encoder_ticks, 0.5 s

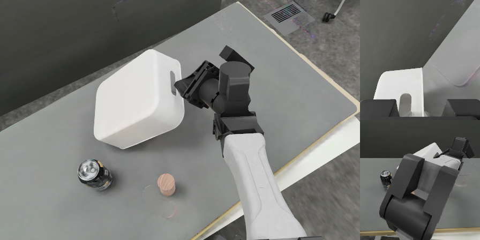R joints -51 90 65 1 -25 42, 359 -288 200, 85 -37 -38, -52 -43 -74, 17. Camera 149 -1 759, 25 -34 -91, -81 -58 -1
1465,3075,2783,2059,1758,2524,17

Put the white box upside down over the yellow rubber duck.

1367,3153,2631,2266,1613,2577,0
